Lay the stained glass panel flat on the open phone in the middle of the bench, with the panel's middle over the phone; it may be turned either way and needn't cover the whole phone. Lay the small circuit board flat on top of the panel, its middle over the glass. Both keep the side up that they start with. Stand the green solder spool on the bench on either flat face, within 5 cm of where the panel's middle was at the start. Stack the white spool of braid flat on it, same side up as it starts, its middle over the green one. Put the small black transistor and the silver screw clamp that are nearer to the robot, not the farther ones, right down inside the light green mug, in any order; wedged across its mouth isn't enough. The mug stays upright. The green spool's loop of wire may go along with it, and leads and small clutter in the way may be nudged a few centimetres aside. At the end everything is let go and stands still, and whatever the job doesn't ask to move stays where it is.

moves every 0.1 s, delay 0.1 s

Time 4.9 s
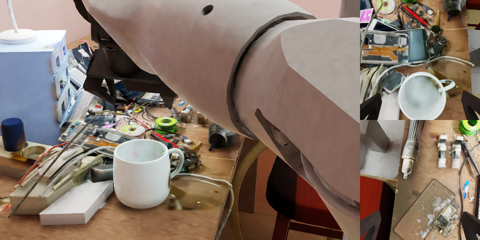C524 R528576535493587451401501516089e637510578 L484571429513585551597500475089e533534309

R495492507e491473512
R496494505e492479509
R496494504e493482507
R496494505e493484506
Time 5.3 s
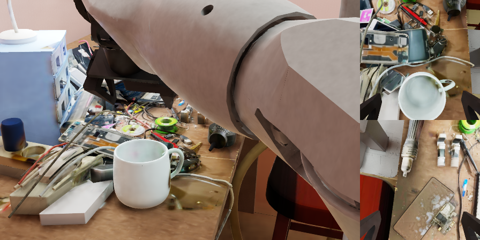C524 R528576536493587452401501516089e635500582 L484571429513585551597500475089e533534309

R495493504e493486505
R495493504e494488504
R494493504e494489504
R495494503e494490504
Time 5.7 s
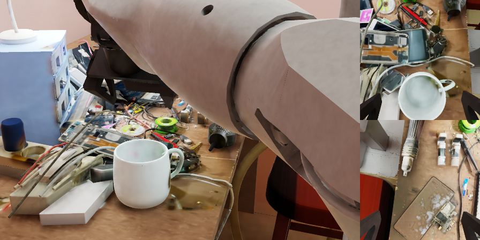C524 R528576536493588452401501516089e633495584 L484571429513585551597500475089e533534309

R495494503e494491503
R494494503e494491503
R494493504e494492503
R495494503e495492503
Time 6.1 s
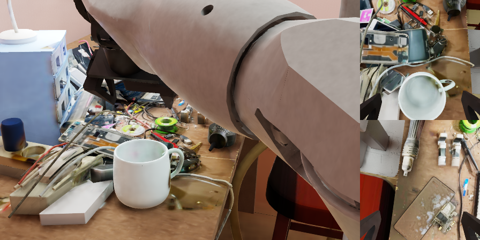C524 R528576536493588452401501516089e631492585 L484571429513585551597500475089e533534309

R495494504e495492503
R494493503e495493502
R494493503e495493502
R494493503e495493502
